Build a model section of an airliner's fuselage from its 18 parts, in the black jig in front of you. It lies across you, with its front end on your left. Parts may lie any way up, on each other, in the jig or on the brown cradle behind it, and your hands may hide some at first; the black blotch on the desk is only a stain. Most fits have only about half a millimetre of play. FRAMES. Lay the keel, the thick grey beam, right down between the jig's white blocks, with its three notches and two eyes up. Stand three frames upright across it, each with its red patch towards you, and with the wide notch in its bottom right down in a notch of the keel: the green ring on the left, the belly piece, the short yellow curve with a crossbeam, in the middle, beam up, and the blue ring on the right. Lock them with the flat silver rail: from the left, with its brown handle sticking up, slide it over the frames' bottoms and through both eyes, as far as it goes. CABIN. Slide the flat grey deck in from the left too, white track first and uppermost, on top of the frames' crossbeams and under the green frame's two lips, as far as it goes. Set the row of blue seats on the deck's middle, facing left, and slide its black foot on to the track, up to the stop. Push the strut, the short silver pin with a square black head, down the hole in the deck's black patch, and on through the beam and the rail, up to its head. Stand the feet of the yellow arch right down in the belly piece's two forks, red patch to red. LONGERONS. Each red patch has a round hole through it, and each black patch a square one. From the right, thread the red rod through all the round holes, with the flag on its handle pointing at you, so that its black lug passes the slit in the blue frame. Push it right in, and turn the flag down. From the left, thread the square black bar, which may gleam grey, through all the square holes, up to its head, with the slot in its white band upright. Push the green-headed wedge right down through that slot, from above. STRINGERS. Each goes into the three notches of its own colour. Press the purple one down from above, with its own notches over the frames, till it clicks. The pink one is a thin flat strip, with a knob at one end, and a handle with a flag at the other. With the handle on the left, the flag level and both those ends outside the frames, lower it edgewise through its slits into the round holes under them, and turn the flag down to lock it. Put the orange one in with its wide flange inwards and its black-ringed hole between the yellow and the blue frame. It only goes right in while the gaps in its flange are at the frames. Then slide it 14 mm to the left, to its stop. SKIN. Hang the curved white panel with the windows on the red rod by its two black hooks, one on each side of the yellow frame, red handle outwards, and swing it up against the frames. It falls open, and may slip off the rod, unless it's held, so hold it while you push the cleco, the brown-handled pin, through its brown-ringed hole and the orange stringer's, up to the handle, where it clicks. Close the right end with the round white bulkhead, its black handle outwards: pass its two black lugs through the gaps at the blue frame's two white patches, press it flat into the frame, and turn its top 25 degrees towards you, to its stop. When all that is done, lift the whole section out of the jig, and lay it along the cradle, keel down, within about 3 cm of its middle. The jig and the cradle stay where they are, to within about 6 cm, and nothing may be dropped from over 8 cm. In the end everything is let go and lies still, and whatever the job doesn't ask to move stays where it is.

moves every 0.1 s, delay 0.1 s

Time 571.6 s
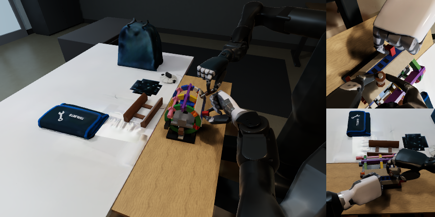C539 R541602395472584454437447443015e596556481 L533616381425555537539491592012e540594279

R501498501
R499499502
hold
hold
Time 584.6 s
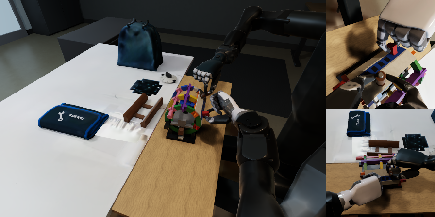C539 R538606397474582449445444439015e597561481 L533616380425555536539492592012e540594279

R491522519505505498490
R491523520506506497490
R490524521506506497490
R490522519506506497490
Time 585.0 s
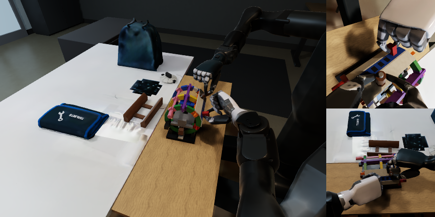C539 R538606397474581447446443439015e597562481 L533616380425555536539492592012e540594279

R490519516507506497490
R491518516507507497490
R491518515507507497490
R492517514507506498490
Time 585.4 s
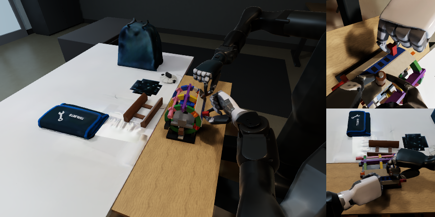C539 R538606396474581448445443439015e597562481 L533616380425555536539492592012e540594279

R492515513506506498490
R492514512506506498490
R493513511506505497490
R494512510505505497490
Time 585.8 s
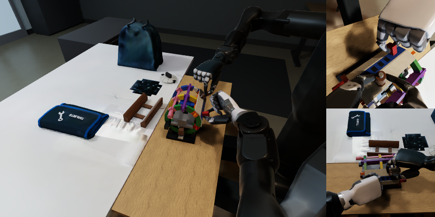C539 R538606396474582449444444439015e597561481 L533616380425555536539492592012e540594279

R494511509505505498490e500504500
R494510507504504498490
R495509506504504498490
R496508505503504498490
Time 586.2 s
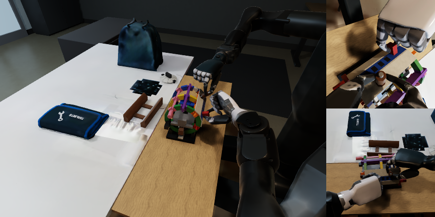C539 R538606396474583451443446438015e597562481 L533616380425555536539492592012e540594279

R496506504503503499490
R497505503503503499490
R497504502503502499490
R498503502
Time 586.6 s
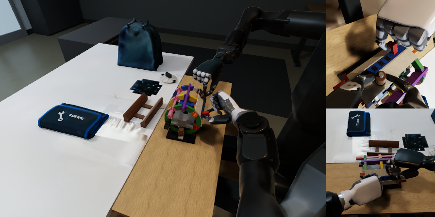C539 R537606396473584453442447439015e597562480 L533616381425555536539492592012e540594279

R499503502
R499503502
R499503502
R499503502
R499503502
R499503502
R499503502
R498503502501501499530
R499503502501501499530
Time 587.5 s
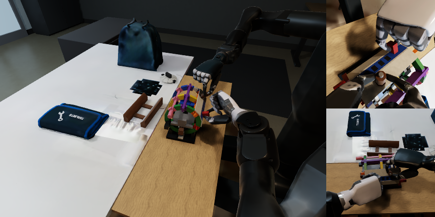C539 R537606396473584453441447438016e597562480 L533616381425555536539492592012e540594279

R499502502501501499520
R500497498499500500505
R500496498
R500497498
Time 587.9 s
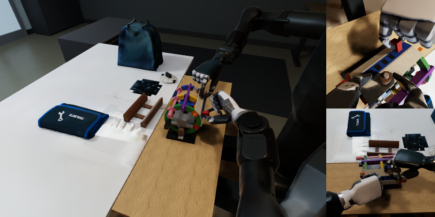C539 R537608397474585455440449439035e597562480 L533616381425555537539492592012e540594279

R500498498
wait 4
L500501500500500500516
L500501500500500500516
L500501500500500500512
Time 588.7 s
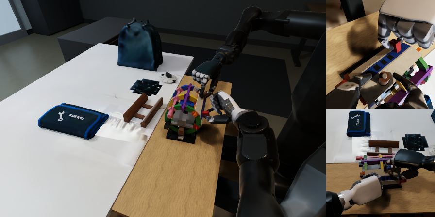C539 R537608397474585455440449439035e596562480 L533616381425555537539492592015e540594279

L501502499
L501502499
L501501500
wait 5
R504489507 L511493495
R508477514 L521487490
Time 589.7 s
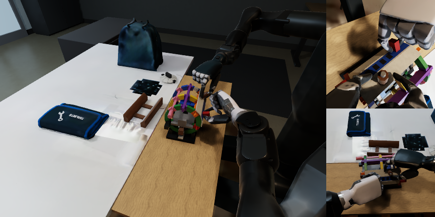C539 R537607396475585454440449439035e598560481 L534615380424555536538492592019e540594278

R503479528504502503491 L523484485503499498500
R495485538507503507490 L518486481506497496500
R495493532507503505495 L510492482505496496500
R492501532508503505500 L503498483506496495500
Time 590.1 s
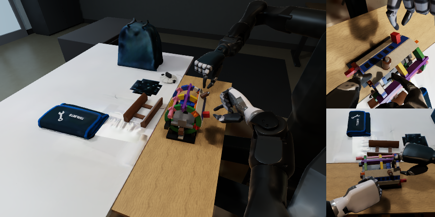C539 R538601406469586459441449438030e603555485 L541610375426555538536485592019e543595274

R489508535510503506500 L497500482508495494500
R487512539511504506500 L494502479508493493500
R491508527507504504500 L495505484504494495500
R492508526508504504500e509503504 L496505485504495495500
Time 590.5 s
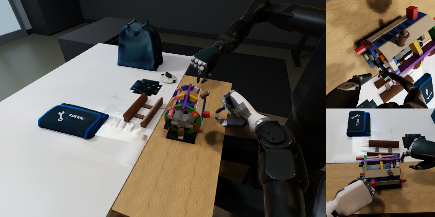C539 R534604417462588470442452434030e606554486 L540609370428556540529473592019e549595266

R490510531510503505500e509504504 L496502484507495495500
R487513539511505504500 L493502480508494494500e531505475
R492510529507504502500 L495504484505495495500e527509482
R493510527508504502500 L496506483505494494500
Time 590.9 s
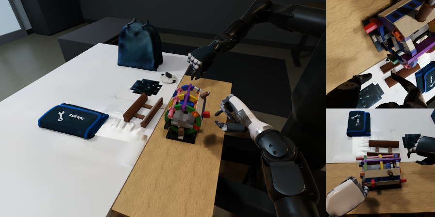C539 R529606428454587483442457431030e608554487 L538608364429556542521460589019e557595259

R492512531511504503500 L497505483507494493500
R489514537512505503500 L495504480508493493500
R493510527508504502500 L497505485504496495500e528509487
R493509527508504502500 L497505485504496495500e531511488
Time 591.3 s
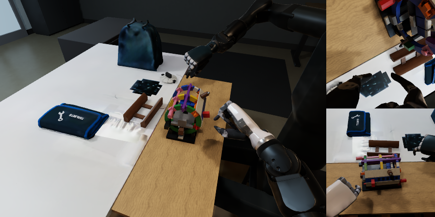C539 R525610438450587496441463428030e609554488 L536608359431558543513451586019e565597253

R491511532511505502500 L496503482508494494500
R488513538513506502500 L496504480509493492500
R488513538513506502500 L496505480508493492500
R488513538513506501500e498507499 L495504479508493493500e534507490
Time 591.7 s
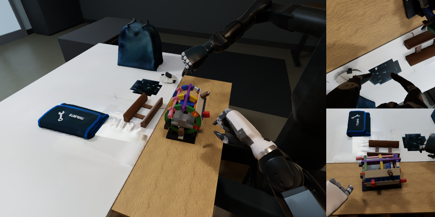C539 R521614451447584513438472427030e609554487 L535608353433558546502439579019e575598249

R488513536513506501500 L495503480508493493500e537510492
R488514534512506501500 L496505479509493491500
R489515534513505500500 L497505480509493491500
R489514534513505499500 L495503480508493493500e531506496
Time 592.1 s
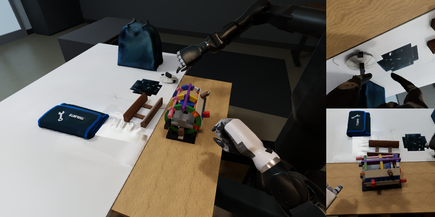C539 R516618464447579531433484428030e607556487 L533608346435559548489430570019e586600246

R489513535513506499500 L495503480509493493500e534510498
R488513535514506500500 L495503478511492492500
R490511529511505499500 L497504481509493492500
R489515524507503499500 L496503479510493492500e530507501
